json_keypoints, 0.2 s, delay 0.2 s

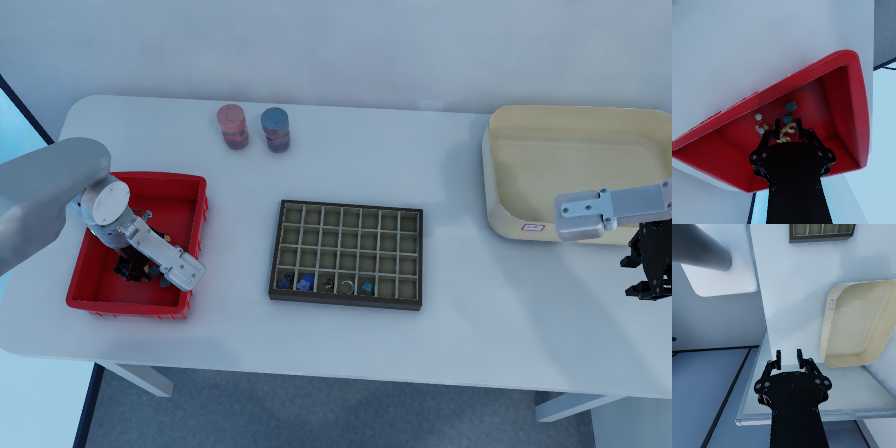R 383 -294 269, 0 -1 -100, 100 2 0, 29. L 430 371 35, 0 0 -100, -91 42 0, 27. Camera 122 37 862, 45 4 -89, 9 -100 0
{"right": {"points": [383.1, -293.5, 388.5, 358.2, -294.6, 268.6, 407.5, -293.7, 268.5]}, "left": {"points": [429.8, 371.0, 155.3, 408.7, 380.5, 35.2, 451.6, 360.6, 35.4]}}

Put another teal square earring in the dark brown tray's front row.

{"right": {"points": [383.3, -293.4, 388.4, 358.0, -294.6, 268.5, 407.8, -293.7, 268.3]}, "left": {"points": [429.3, 370.5, 137.0, 407.1, 380.5, 17.1, 450.3, 360.3, 16.9]}}
